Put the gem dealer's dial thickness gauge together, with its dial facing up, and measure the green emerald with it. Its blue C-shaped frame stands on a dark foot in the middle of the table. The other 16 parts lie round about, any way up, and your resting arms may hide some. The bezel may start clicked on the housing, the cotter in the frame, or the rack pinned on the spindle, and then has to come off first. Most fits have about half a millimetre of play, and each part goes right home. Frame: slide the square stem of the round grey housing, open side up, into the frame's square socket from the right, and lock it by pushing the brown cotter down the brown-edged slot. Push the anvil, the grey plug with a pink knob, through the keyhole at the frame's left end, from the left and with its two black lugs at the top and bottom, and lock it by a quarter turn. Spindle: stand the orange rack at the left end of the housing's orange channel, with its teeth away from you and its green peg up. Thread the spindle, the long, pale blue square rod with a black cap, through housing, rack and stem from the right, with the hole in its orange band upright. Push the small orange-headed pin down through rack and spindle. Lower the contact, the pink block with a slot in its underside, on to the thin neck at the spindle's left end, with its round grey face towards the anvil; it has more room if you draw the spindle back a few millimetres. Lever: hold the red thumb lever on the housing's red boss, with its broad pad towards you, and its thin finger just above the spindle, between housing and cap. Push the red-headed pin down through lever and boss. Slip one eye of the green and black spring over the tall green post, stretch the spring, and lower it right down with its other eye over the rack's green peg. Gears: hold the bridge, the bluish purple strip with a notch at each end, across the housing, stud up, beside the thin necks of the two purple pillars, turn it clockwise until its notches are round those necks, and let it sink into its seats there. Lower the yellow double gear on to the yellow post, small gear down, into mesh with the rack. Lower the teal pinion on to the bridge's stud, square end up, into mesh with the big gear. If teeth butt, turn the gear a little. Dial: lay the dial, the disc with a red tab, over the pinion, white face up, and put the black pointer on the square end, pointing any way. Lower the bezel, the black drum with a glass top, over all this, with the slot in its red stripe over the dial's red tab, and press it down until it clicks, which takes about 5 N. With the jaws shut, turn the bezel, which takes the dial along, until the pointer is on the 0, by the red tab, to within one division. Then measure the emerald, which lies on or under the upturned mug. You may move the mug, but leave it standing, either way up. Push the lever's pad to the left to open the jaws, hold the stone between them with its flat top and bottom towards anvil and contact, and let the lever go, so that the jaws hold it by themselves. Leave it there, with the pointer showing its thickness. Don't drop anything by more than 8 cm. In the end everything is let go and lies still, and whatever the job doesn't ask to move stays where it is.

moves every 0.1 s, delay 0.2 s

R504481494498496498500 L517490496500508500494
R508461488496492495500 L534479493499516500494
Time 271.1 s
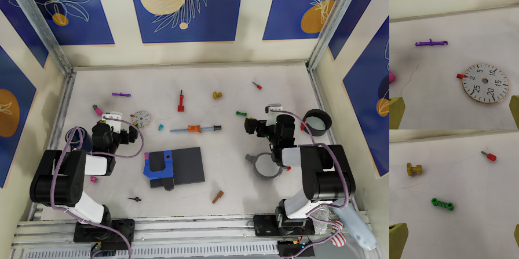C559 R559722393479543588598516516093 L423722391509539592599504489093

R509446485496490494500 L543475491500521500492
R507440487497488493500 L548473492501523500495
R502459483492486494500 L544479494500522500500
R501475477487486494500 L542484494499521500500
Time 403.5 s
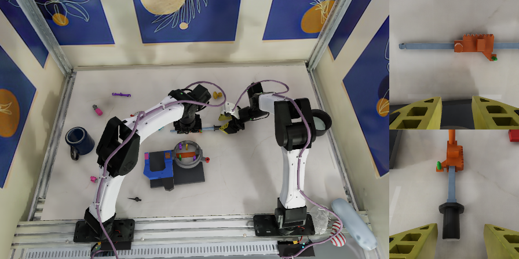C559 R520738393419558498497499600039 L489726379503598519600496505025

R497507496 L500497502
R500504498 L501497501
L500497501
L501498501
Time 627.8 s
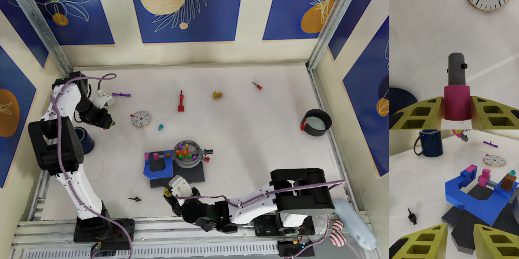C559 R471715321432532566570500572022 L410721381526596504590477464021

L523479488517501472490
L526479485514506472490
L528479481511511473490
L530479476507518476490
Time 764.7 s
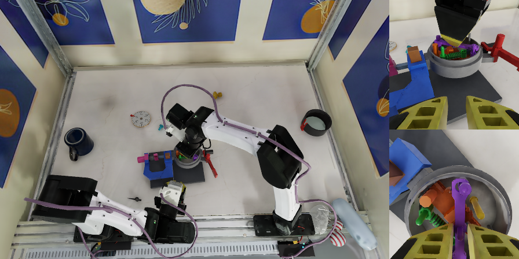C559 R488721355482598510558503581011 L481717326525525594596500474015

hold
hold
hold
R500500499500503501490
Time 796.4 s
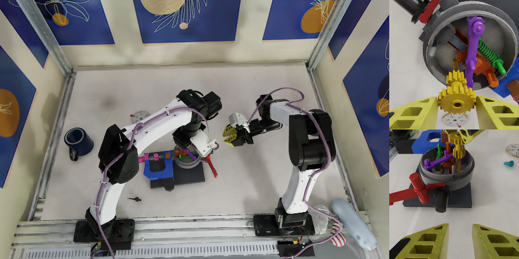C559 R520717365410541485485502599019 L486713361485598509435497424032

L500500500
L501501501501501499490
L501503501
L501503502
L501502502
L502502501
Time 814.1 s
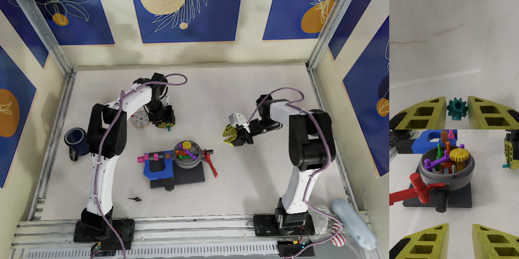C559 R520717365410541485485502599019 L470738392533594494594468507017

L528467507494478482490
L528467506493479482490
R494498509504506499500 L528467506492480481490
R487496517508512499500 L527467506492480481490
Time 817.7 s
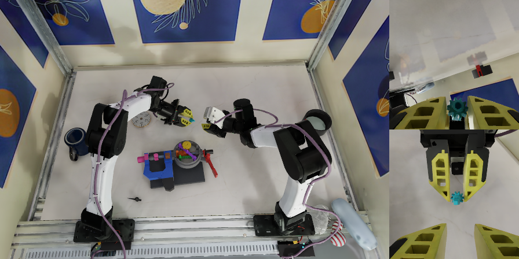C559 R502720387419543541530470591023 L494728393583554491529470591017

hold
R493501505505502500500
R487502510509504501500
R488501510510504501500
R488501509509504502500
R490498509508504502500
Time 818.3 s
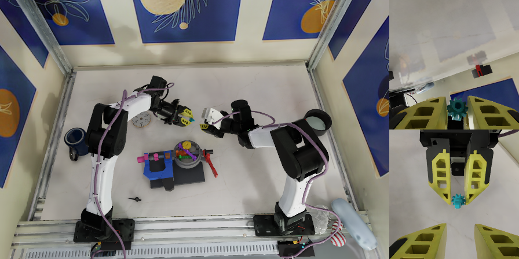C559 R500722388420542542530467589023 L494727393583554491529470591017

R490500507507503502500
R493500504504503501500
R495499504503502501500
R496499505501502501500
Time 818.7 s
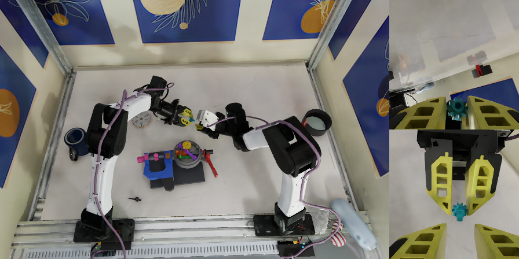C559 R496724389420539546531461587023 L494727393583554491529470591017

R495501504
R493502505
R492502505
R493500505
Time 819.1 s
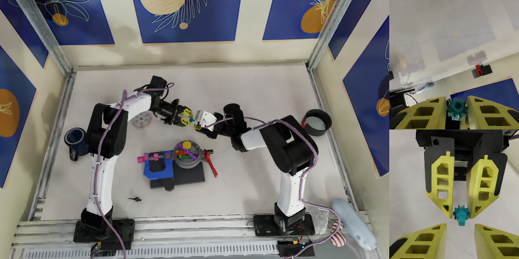C559 R495724390421539547531461586023 L494727393583554491529470591017

R496497504
R498496504
R499495504
R499495503
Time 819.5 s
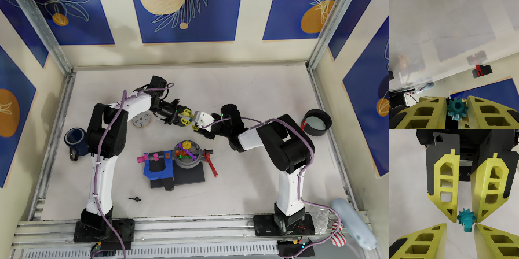C559 R493726390421540546531461587023 L494727393583554491529470591017

R499496503
R499496502
R500498501
R500499501
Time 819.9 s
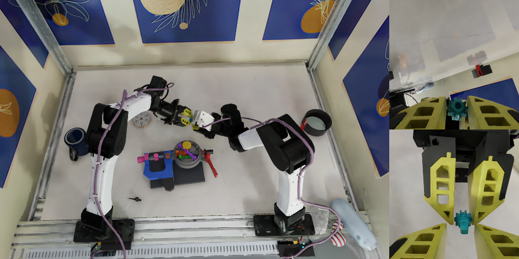C559 R493725391421538547532461586023 L494727393583554491529470591017

hold
hold
hold
R500501500499499500477
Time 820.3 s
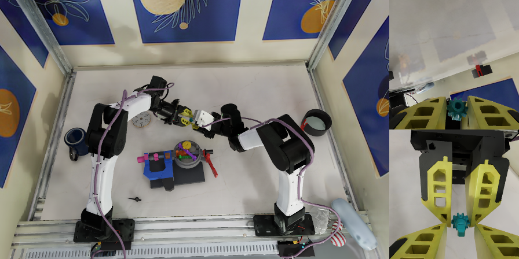C559 R493725391421538548533460586023 L494727393583554491529470591017

R500501500499499500477
R500501499499499500492
R500501499499499500492
R500501499499499500492
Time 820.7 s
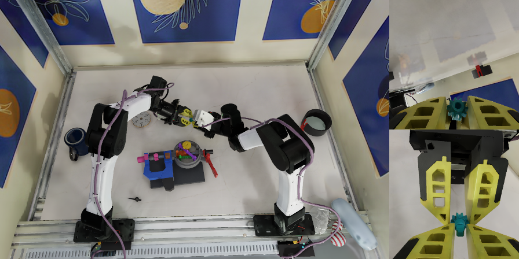C559 R493725391421538548533460586009 L493728393583555492529470591017

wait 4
R500500499499499500514
R500500499500499500509
R500501499500499500506
R500503500
R500504501
R500505501
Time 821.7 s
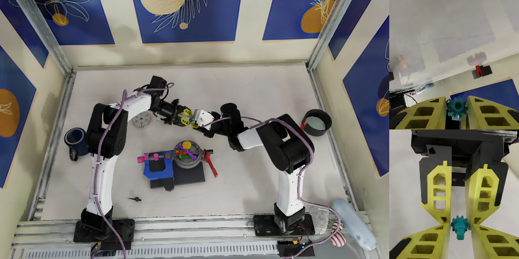C559 R492724391420537547532461586018 L493728393583555492529470591017

R500503502
R501503501
R501503501
R501503501
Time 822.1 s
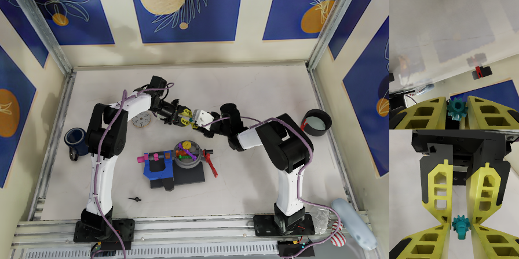C559 R492725391420537547532461586018 L493728393583555492529470591017

R501502501
R501502501
R501502501 L501498499
R501501501 L501498499
L501498499
L501498499
L501498499
L501499498
L501499499
R501500501500501500483 L501499499
R501500501500501500483 L501499499
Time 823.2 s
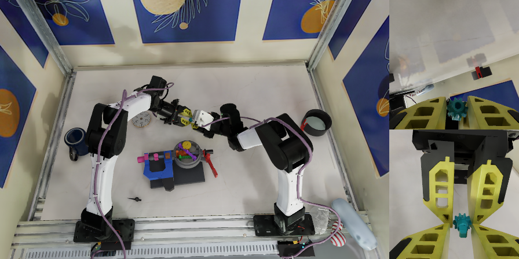C559 R492725391420538546532461586018 L493728393583556492529470591017

R500501499500500500492
R500501499500500500492
R500501499500500500492
hold
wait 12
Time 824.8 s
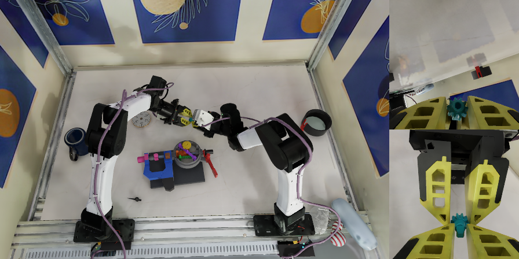C559 R492725392420537548533460586009 L493728393583555492528470591017

L501500499500500500514
L501500499500500500508
L501500499500500500507
L498503501
L498503501
L499503501
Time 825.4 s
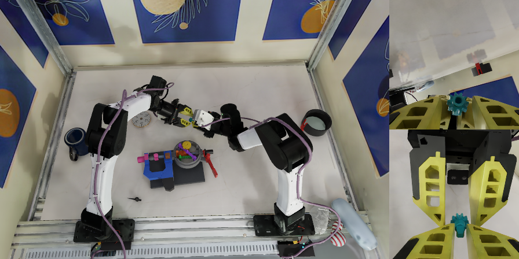C559 R492725392420537548533460586009 L494727393584553491529470591026

L499503501
L496501501
L493499501
L484493502
L475488503
L468481499507503501500
L463474497515506499500
L464470493521508498500
L469469487525510498500
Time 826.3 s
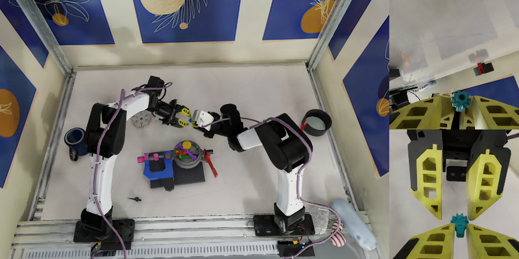C559 R492726392420537548533460586009 L492727392584553490530470591026

L474474483526512498500
L476479483526512499500
R499489495494506498492 L475482484526512499500
R498478489489511496492 L474482485526511499500
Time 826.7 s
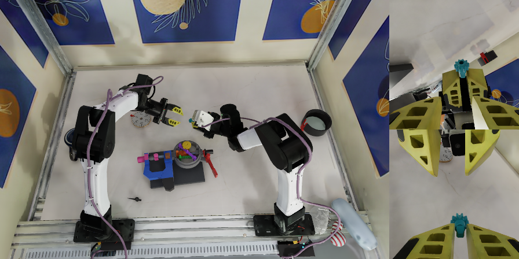C559 R492726391420537547532461586009 L483719389585552494537449578026

R498469484486516495492 L475482486527511499500
R498458484487519496492 L476482485528511499500
R502463486485522495492 L477483485528511499500
R504472489483524494492 L477483485529511499500
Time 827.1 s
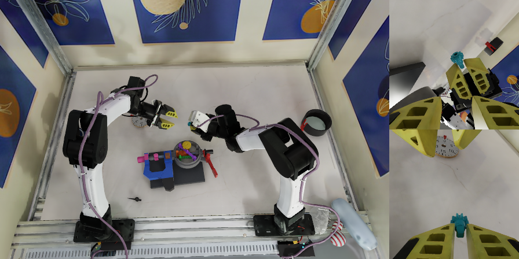C559 R490723386426547548536469588009 L478716385586551496543432559026

R505475489483525494492 L478484486529511500500
R506474489483526494492 L479485486529511500500
R506472488484526494492 L480487486530511500500
R507470487484526494492 L480488485529511500500
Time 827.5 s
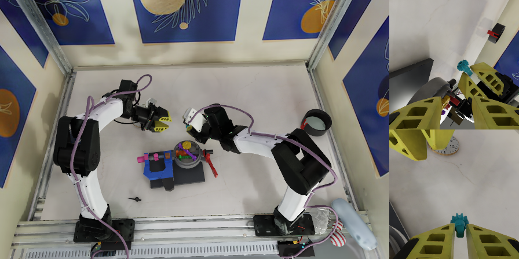C559 R489718379438561550550480585009 L473712380587550499547420537026

R508471486485526494492 L480490486530511501500
R509472484485526494492 L481489487531511501500
R510474483485525494492 L482491486531511501500
R510477482484525494492 L483491486531511501500
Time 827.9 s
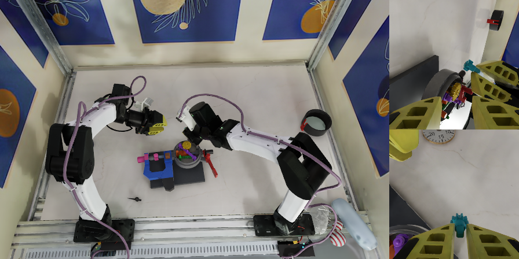C559 R487713374454574549565490576009 L469710375587549502548413511026

R510483481483525493492 L483493487531511501495
R510491480482525491492 L484494487532510501495
R511498478481525489492 L485495486532510502500
R512500477481524489492 L485496486532510502500
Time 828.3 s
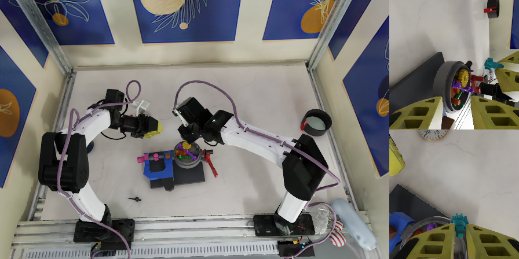C559 R486706369464581546577498564009 L466709370588548504548413488024

R513499477482524489492 L486496487532510502500
R513497477482524489492 L486498487532510502500
R512501476482524489492 L487500486532510503500
R512505474482523489492 L488500486532510503500
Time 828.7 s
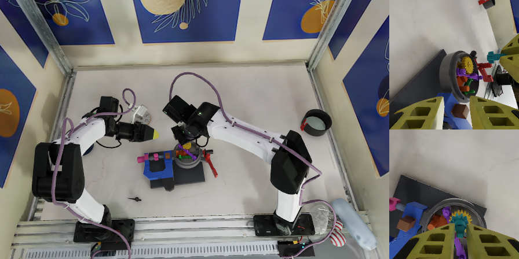C559 R485705362480592534589503545009 L462709364588547508545421458021

R513515477485518490492 L489500486532510503500
R512522481489513492492 L489501486532510503500
R510516487493509495492 L489502486532509504500
R508510491496505496492 L489503486532509504500
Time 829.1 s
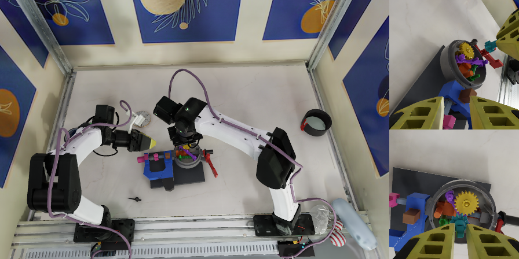C559 R485707358491597523596502528009 L460711358588546511541436435021

R506506493497503497492 L490504486531509505500
R505504494497502497492 L490505487531509505500
R505505494497501496492 L491505487530508505500
R506504495498501496492 L491505489527507504500
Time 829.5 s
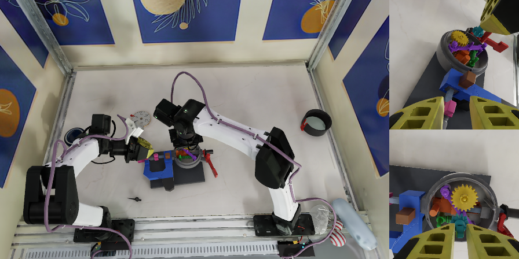C559 R486709356493598520597502523009 L459713353588545514535456417021

R505504495498501496492 L492503491524506504500
R504501496 L493501496518504503500
R503500498 L494501496515503503500
R502499500 L494502495514503503500
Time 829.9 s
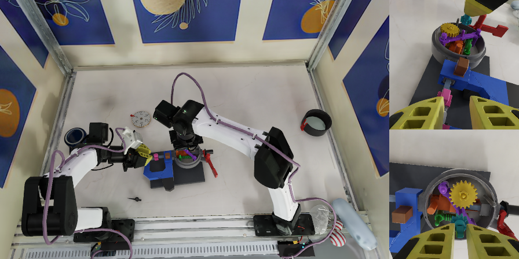C559 R487711355496598519598500522009 L457715349588544517529476407021

R501498502 L494503493515503503500
R500498502 L493504493515503503500
R499498503 L494503495513502503500
R499498503 L494501497510501502500
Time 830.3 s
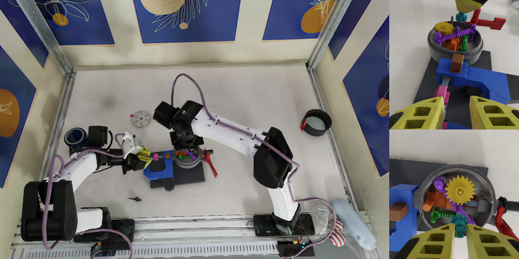C559 R488711354498598517598499521009 L457716347588543518526487404021

R499498503 L495500499507500502500
R499498503 L495500500505500501500
R499498502 L495501500504499501500
R499498502 L495501500503499501500
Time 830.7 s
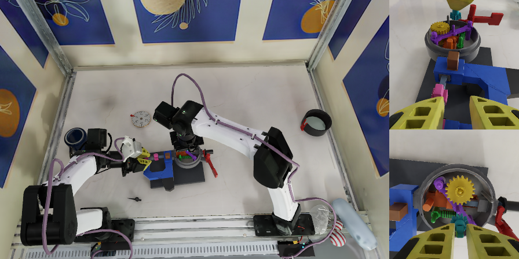C559 R488711354498598517598499521009 L457716346588543519524494403021

R499498502 L496501499
R500498502 L498500500
hold
hold
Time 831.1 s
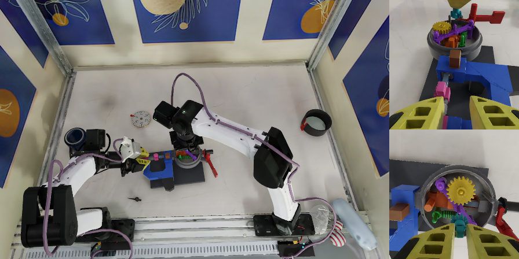C559 R488711354497598518598499521009 L456716346588543521524497403021

hold
R499502501501500501492
R498503502501500503492
R499504502501500503492
R501505501
R501505501
R500503501
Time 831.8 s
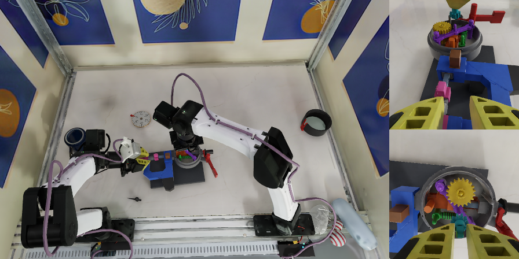C559 R488711355497598518598499521009 L456716346588543521524498403021

R500502501501500503492
R500501501501500503492
R501500501501500503492
R500499501501500503492
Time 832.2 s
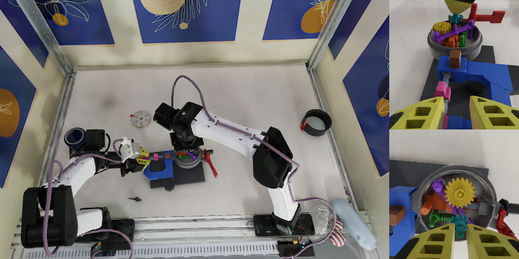C559 R488713354498598518598498521009 L456716346588543521524498403021

R500498501501500503492
R500497501501500503492
R500497501501500503492
R500496501501499503492
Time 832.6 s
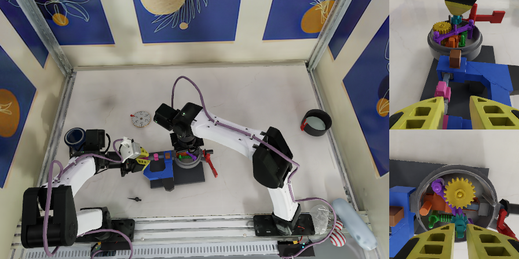C559 R488713354498598518598498521009 L456716346588543521524498403021

R500496500
R499496500
R499496500
R499496500
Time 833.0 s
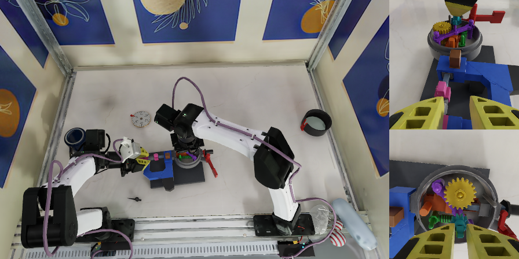C559 R488714354497598519598499521009 L456716346588543521524498403021

R500497500
R500497500
hold
hold
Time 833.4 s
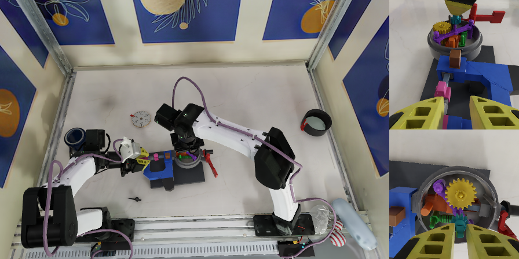C559 R488713355496598519598500522009 L456716346588543521524498403021

hold
hold
hold
R499501500
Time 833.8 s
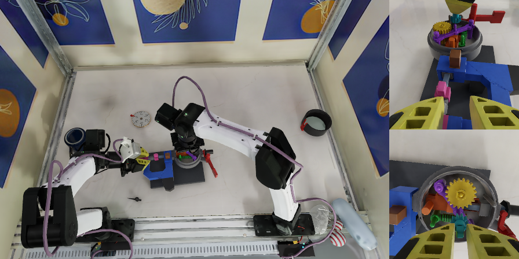C559 R488713355495598519597500522009 L456716346588543521524498403021

R499500501
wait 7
R498500501
R498501501
R499502501
R500503500
R500503500
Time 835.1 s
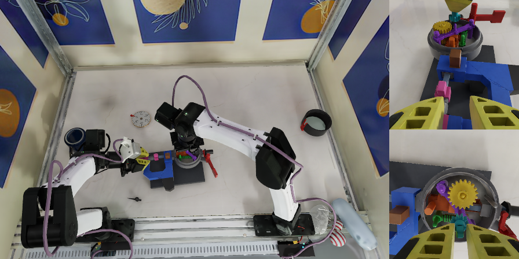C559 R487712355494598519597501522009 L456716346588543521524498403021

R500503500
R500503500
R500503500
R500504500
R500504500
R501504500
R501504500
R501503500
R501503500
R501502500
hold
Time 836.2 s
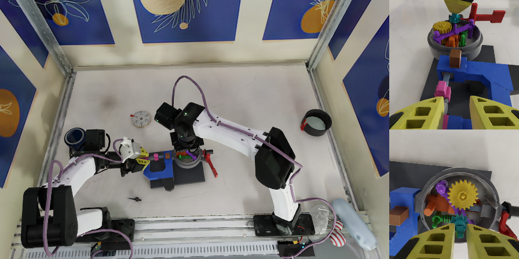C559 R487713355495598519597501522009 L456716346588543521524498403021

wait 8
R501502500
R500502500
R500503500
R500502500
R500503500
R500502500
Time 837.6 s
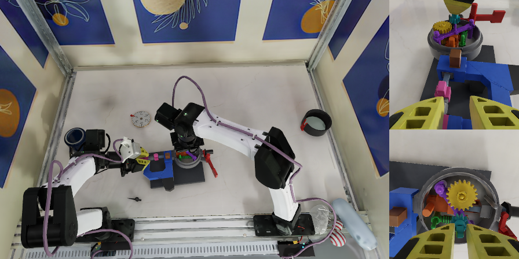C559 R487713355495598519598501522009 L456716346588543521524498403021

R499502500
R499502500
hold
hold
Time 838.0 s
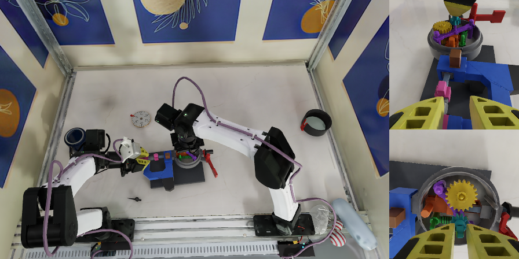C559 R488714355495598519598500522009 L456716346588543521524498403021

hold
hold
R500500500501500500508
hold
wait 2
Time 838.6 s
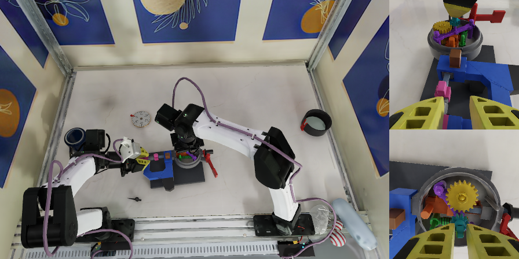C559 R488715355495598519598501522009 L456716346588543521524498403021

hold
R500498501500501500514
R500498501500501500508
hold
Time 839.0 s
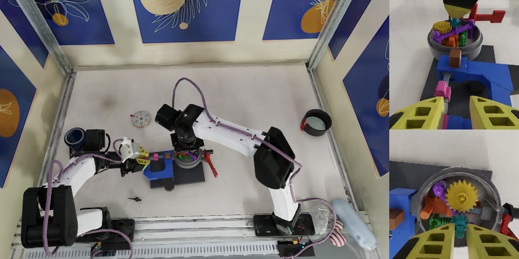C559 R488715355495598519598501522009 L456716346588543521524498403021

hold
hold
hold
hold
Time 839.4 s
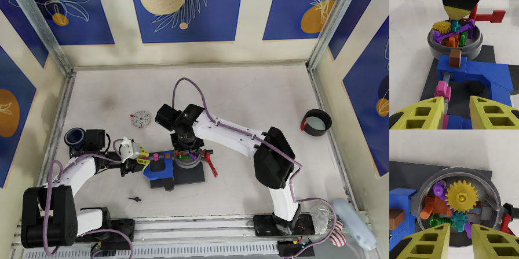C559 R487715355495598519598501522018 L456716346588543521524498403021

R499498501
R499498501
hold
hold
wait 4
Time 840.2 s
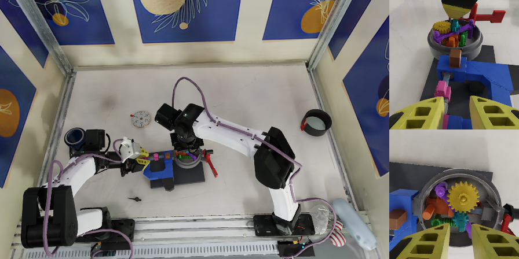C559 R487714355495598519598501522018 L456716346588543521524498403021

R500491500 L496495513498498505506
R501481500 L492491527495495511506
R502481500 L491490529496495511500
R510486498502494502500 L490495534494494514510
R517492497504489504500 L488503534490492516510
R517493497504489504500 L491506526490494514505
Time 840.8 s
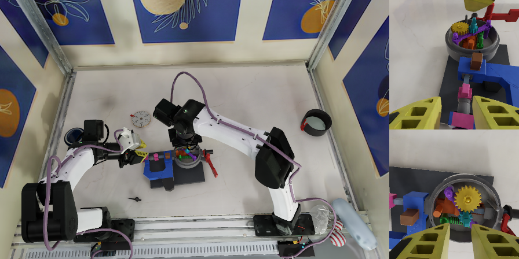C559 R485709356492597521597503522018 L453712354583550525528500404029

R512485501507485511500 L491506529491494515510
R506482504510482516500 L490508531490493516510
R505487501508483514500 L492507527491494513505
R503487503509482515500 L491508530492493515510
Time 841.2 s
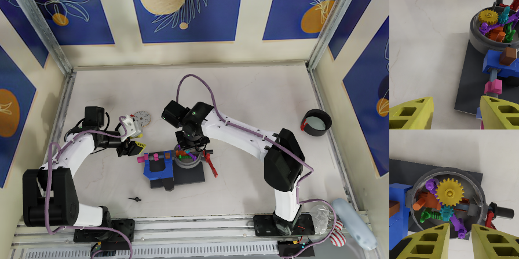C559 R491711356492597521596502528018 L450713362575561526534498406040

R500488504510479517500 L489510532491493517510
R500491501508482514500 L492510527492494514506
R500487502509481515500 L490512531492494515510
R498486503511479518500 L489514532491493517510
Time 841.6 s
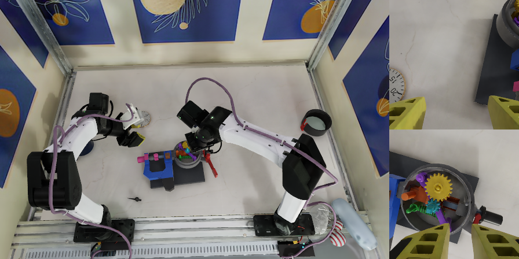C559 R497711356480595524591509541018 L447715373563574525541496409054

R499488501509481515500 L492512528492494514505
R500487502510480516500 L491514530493493515510
R497485502512478518500 L489516530491493517510
R497488499511480516500 L491515527492494515506
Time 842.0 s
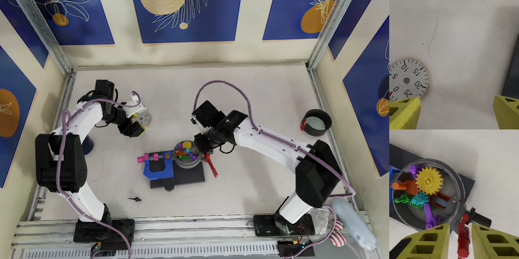C559 R501711357469592526584514553018 L443717384551583523546496412066

R498486500512479517500 L490518529492493516510
R496485501513477518500 L489521528491493517510
R497486499511480517500 L491519526492494515505
R498485499512480516500 L490525526492494515510
